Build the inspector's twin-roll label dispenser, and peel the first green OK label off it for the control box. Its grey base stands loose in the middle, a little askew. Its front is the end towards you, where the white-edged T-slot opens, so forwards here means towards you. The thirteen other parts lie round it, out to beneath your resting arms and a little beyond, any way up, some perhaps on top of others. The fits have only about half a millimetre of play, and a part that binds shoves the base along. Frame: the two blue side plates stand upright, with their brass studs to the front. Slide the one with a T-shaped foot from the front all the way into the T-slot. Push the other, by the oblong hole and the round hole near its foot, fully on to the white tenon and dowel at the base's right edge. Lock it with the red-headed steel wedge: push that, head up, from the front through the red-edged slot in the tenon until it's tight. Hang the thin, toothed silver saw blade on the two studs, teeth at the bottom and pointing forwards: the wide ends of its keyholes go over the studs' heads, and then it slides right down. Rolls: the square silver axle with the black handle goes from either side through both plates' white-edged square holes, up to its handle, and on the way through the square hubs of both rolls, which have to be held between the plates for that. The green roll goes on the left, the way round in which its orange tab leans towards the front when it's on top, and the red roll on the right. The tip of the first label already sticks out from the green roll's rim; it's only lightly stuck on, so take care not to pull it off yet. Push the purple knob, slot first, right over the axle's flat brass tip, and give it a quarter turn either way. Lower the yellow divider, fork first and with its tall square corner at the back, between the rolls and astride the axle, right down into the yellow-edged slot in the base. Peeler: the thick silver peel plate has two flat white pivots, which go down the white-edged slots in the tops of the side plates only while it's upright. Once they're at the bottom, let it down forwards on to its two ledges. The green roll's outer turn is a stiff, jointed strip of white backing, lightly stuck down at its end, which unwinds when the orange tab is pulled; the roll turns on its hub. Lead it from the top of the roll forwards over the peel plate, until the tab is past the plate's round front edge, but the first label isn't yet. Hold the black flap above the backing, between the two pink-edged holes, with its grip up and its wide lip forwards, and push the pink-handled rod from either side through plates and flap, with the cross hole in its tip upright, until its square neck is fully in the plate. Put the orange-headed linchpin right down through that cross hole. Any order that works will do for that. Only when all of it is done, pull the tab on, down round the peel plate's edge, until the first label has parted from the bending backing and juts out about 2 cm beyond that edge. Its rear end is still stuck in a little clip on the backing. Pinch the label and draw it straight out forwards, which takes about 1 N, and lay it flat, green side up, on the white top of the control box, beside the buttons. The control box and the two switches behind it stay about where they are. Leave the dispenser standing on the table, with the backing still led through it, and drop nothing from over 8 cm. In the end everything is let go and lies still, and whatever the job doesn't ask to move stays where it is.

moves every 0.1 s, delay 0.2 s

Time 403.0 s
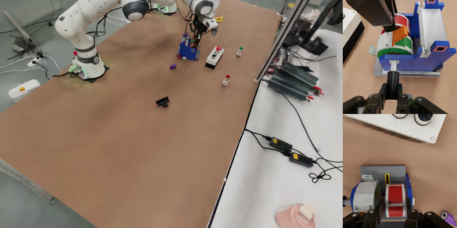C553 R554690544484599502484500401040e461595489 L558695575490585449401498517020e515562677

L496501482
L495502480
L495502479
L495502477
L495502476
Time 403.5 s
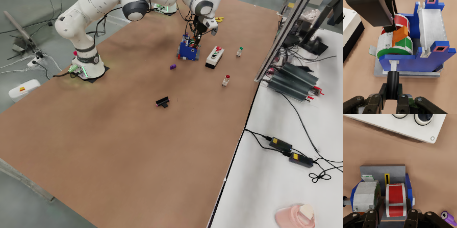C553 R554690544484599502484500401040e461595489 L558695575490585449401498517020e515562677

L495502476
L495502476
L495502476
L495502477
L495502477
